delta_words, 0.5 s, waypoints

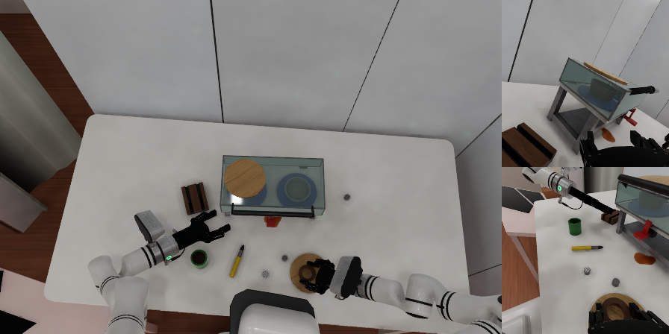R 168 1236 211, -63 72 29, 42 0 91, 47. L -80 1194 346, 82 26 51, 57 -43 -70, 64. Camera 1284, 1 92 39, 100 -1 0

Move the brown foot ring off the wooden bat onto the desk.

R right 87 up 6 away 13 ccw 7 close 3
